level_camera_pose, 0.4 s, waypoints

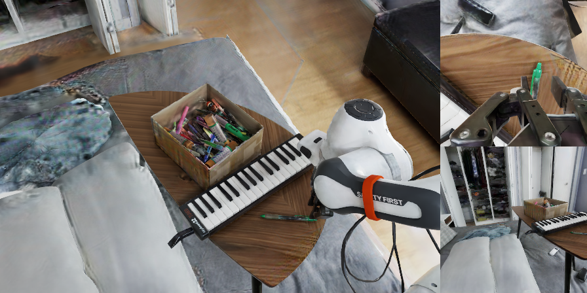R 231 923 556, -9 100 -1, -3 -1 -100, 33. Camera 973, 1 78 63, 100 -1 0
R558731389491600499497499400033

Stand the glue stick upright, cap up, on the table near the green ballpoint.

R531707414505600492539490409033
